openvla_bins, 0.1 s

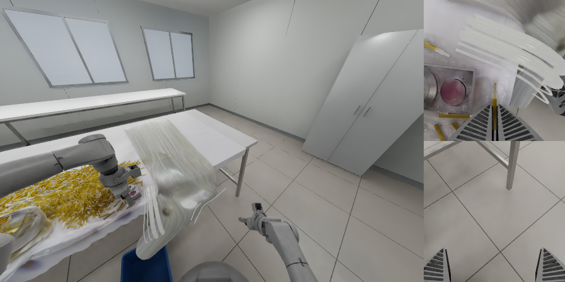R 239 503 785, -2 46 89, 100 3 1, 119. L -415 323 627, 0 85 53, 78 34 -53, 4. Base. Camera 644, 1 -84 -54

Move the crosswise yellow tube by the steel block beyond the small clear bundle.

128 128 128 128 128 128 253 129 133 123 125 122 124 3 128 128 128
